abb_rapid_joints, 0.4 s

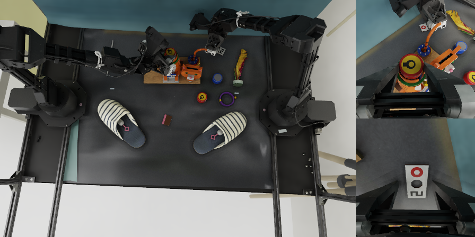R joints -45 25 10 -2 60 -20, 296 -186 12, -4 -9 -100, 91 -42 0, 57. L joints 10 5 29 76 30 -98, 178 21 153, 59 -56 -59, -68 -73 1, 41. Camera -269 -23 943, 23 0 -97, 4 -100 1
T_ROB_R: MoveAbsJ [-45.2,24.9,9.9,-2.4,60.0,-19.6], vmax, fine, tool0;
T_ROB_R: g_MoveTo 57.2;
T_ROB_L: MoveAbsJ [9.6,5.0,28.8,75.8,30.4,-98.1], vmax, fine, tool0;
T_ROB_L: g_MoveTo 41.1;

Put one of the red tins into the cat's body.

T_ROB_R: MoveAbsJ [-45.4,25.2,9.9,-2.5,60.1,-19.4], vmax, fine, tool0;
T_ROB_R: g_MoveTo 57.8;
T_ROB_L: MoveAbsJ [9.7,5.1,29.0,76.0,30.4,-98.1], vmax, fine, tool0;
T_ROB_L: g_MoveTo 29.1;
